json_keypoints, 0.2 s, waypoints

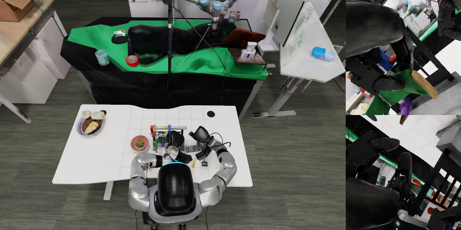R 391 -163 115, 53 7 -85, 37 88 30, 16, tips -8 76 126, 2 101 124, -44 50 62. L 346 -15 145, 36 35 -86, -72 70 -2, 5, tips -13 -82 122, -11 -96 122, -52 -47 58. Camera -146 11 1138, 57 -3 -82, -7 -100 -1
{"right": {"points": [327.5, -170.8, 216.5, 384.1, -178.2, 109.4, 397.4, -147.0, 120.3], "thumb": [-8.1, 75.7, 126.1], "index": [1.5, 100.6, 124.1], "middle": [-43.7, 50.4, 62.0]}, "left": {"points": [302.7, -57.3, 248.9, 337.5, -6.5, 145.2, 355.3, -23.8, 145.6], "thumb": [-13.2, -81.9, 122.4], "index": [-10.6, -95.7, 121.9], "middle": [-51.6, -47.3, 58.4]}}

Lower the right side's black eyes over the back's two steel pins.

{"right": {"points": [327.2, -170.7, 216.7, 382.7, -181.2, 108.7, 398.6, -144.1, 121.6], "thumb": [-8.1, 76.4, 125.9], "index": [1.7, 99.8, 123.8]}, "left": {"points": [304.2, -58.4, 245.3, 338.9, -8.5, 141.4, 353.5, -22.2, 141.6], "index": [-10.9, -96.5, 122.2]}}
